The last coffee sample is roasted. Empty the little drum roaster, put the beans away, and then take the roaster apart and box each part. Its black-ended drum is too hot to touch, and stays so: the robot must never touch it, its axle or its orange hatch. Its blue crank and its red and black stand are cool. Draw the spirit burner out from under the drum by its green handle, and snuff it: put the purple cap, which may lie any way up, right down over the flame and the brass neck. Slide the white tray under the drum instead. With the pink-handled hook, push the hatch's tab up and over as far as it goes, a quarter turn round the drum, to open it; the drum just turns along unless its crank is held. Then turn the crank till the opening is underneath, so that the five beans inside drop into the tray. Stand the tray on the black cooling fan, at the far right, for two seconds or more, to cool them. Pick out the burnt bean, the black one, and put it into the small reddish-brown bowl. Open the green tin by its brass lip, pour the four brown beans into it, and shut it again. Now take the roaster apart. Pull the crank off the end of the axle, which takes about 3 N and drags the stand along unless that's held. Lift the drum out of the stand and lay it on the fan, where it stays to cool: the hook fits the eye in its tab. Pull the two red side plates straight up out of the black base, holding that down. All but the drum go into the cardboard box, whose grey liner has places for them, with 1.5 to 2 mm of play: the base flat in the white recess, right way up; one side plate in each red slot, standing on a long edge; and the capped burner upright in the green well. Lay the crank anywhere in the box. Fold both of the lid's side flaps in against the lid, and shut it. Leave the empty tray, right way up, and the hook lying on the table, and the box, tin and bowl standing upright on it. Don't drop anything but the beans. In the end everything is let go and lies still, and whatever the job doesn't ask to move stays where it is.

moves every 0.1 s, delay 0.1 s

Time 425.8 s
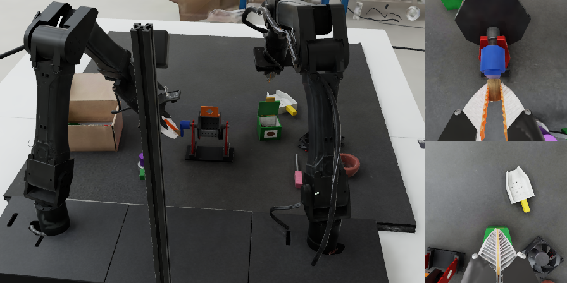C537 R537666553492591540599504512000 L480690518565575491493495400015

hold
R500502502503499500500
R500505502505500500500
R500508500507500501500
R499507500509500501500
R499502498510500501500
R499495497512500501500
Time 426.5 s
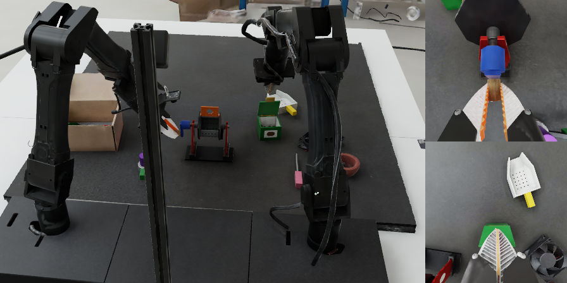C537 R538676549492593537599504512000 L480690518565575491493495400015

R500490493511500501500
R500490489510500501500
R501492488509500501500
R501496487508500501500
R501499490508500501500
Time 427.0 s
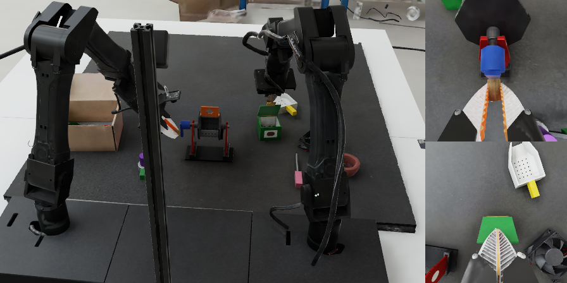C537 R538679542492592539599504512000 L480690518565575491493495400015

R500502492509500501500
R500514492506500500500
R500524492503500500500
R500522495503500500500
R500520497503500500500
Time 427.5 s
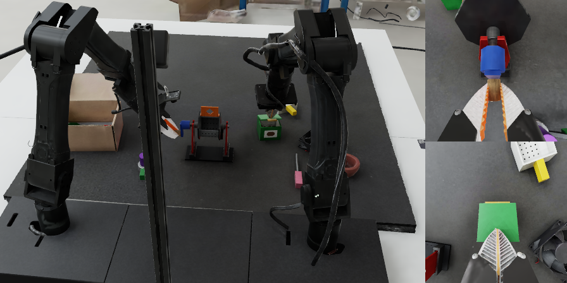C537 R538687537492592538599504512000 L480690518565575491493495400015

R500516498
R500514499501500500500
R500509500
R500507500
R500505501
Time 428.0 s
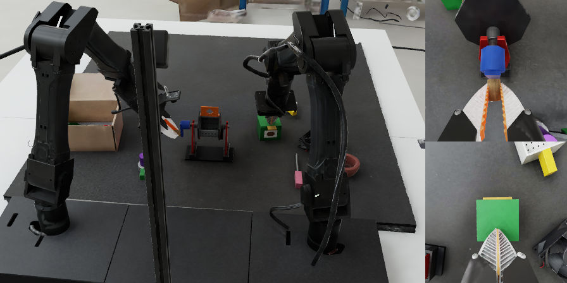C537 R538691536492593537599504512000 L480690518565575491493495400015

R500504501
R500504501
R500504500
R500504499
R501504497
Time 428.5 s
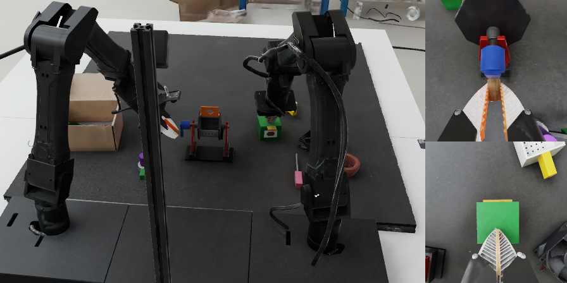C537 R538690538492591539599504512000 L480690518565575491493495400015

R501504496
R501504495
R501504495
R501504494
R501482496500499500500
R500461498503499500500
R503455489503495502500
